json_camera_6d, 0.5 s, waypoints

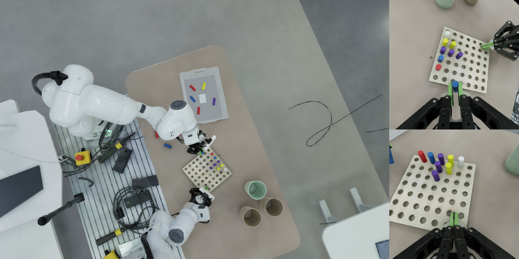R 58 311 1378, 40 -40 83, 79 61 -8, 0. L 31 114 1348, 30 64 71, -56 72 -41, 12. Camera 1437, 0 -14 -99
{"right": {"position": [0.058, 0.311, 1.378], "rotation": [0.471, -0.683, -0.559, 0.787, 0.611, -0.083], "gripper": 0.000}, "left": {"position": [0.031, 0.114, 1.348], "rotation": [0.774, 0.276, -0.571, -0.560, 0.719, -0.412], "gripper": 0.012}}

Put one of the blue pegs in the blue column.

{"right": {"position": [0.057, 0.313, 1.381], "rotation": [0.473, -0.686, -0.552, 0.787, 0.611, -0.084], "gripper": 0.000}, "left": {"position": [0.066, 0.142, 1.350], "rotation": [0.624, 0.207, -0.753, -0.571, 0.779, -0.259], "gripper": 0.000}}
